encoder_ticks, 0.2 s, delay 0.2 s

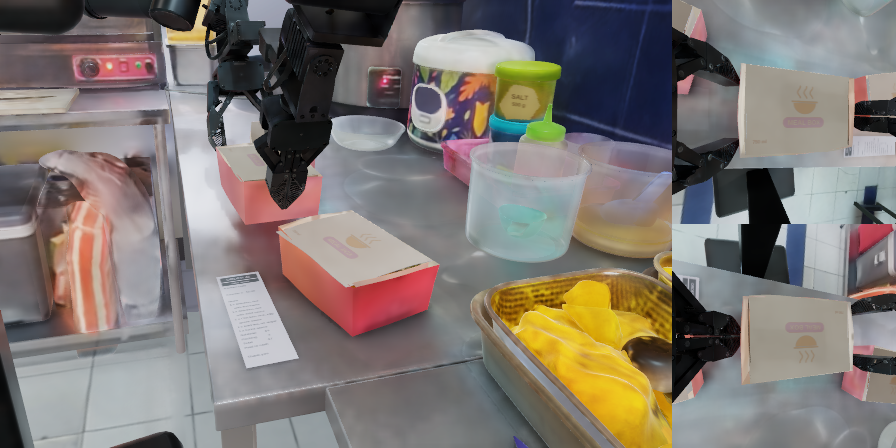R joints 79 -136 -29 -124 -61 18 -5, 248 -124 81, 3 40 -92, 100 -9 -1, 0. L joints -5 41 -43 -124 -29 45 -68, 266 84 75, -4 -40 -91, -100 7 1, 75. Camera -42 -861 399, 41 81 -41, 90 -44 3
2951,506,1716,638,1356,2255,1987,0,1994,2518,1556,638,1718,2558,1279,75

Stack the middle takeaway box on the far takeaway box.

2907,493,1670,592,1280,2286,1975,0,1978,2558,1600,599,1755,2543,1235,74
